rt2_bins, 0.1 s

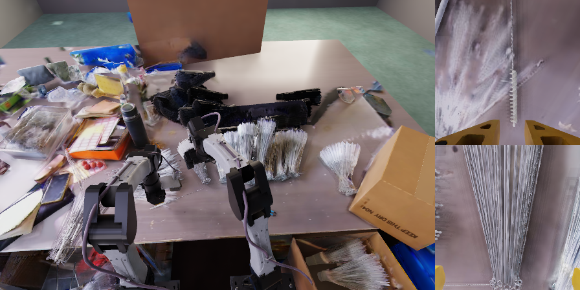R 449 0 113, 34 12 -93, 34 -94 0, 85. L 315 176 59, -1 0 -100, -94 -34 1, 15. Camera -119 -34 854, 66 -4 -75, -6 -100 0

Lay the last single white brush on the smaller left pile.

0 128 128 128 128 128 128 27 127 128 124 128 129 128 215
